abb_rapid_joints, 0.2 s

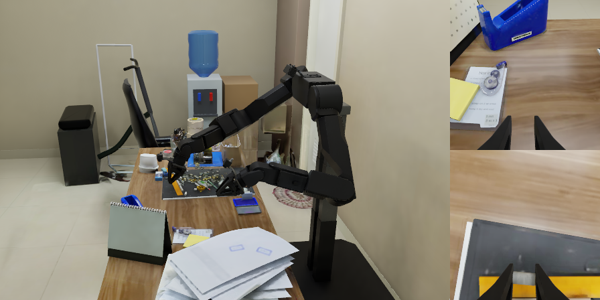R joints -58 -5 64 -36 -55 -27 53, 635 28 59, 42 10 -90, 20 -98 -1, 19. L joints -2 -34 -6 110 32 14 -42, 434 326 135, 86 -3 -50, -3 -100 1, 20. Camera 533 1733 824, -8 -94 -34, -100 9 0
T_ROB_R: MoveAbsJ [-58.4,-5.3,64.0,-36.3,-55.1,-26.8,52.8], vmax, fine, tool0;
T_ROB_R: g_MoveTo 19.0;
T_ROB_L: MoveAbsJ [-1.8,-33.9,-6.5,110.5,31.7,14.0,-42.0], vmax, fine, tool0;
T_ROB_L: g_MoveTo 19.9;

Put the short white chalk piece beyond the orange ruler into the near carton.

T_ROB_R: MoveAbsJ [-58.9,-4.6,64.3,-36.7,-54.7,-26.4,52.8], vmax, fine, tool0;
T_ROB_R: g_MoveTo 7.0;
